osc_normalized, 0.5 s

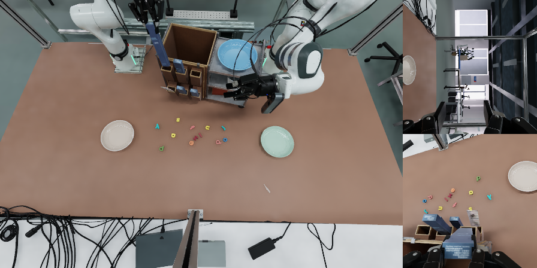R 251 -174 474, 47 10 -88, -18 -96 -21, 33. L 495 121 430, 17 -99 1, 0 1 100, 56. Camera 837 26 930, -32 0 -95, -2 100 1

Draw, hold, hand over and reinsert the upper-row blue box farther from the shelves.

[0.008, -0.001, -0.058, 0.000, 0.000, 0.000, 0.26, 0.000, 0.000, 0.000, 0.000, 0.000, 0.000, -0.27]
